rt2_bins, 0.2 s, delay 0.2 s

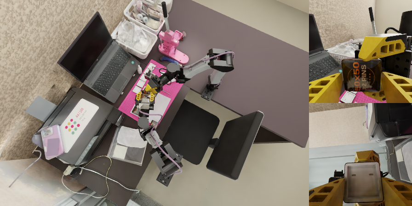R 333 -3 232, 39 92 3, -6 5 -100, 48. L 335 15 230, 42 -90 10, -91 -42 2, 54. Camera 145 247 1147, 13 -22 -97, -87 -49 0

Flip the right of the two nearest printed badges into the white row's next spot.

0 130 124 127 126 126 129 143 124 135 128 129 130 129 76
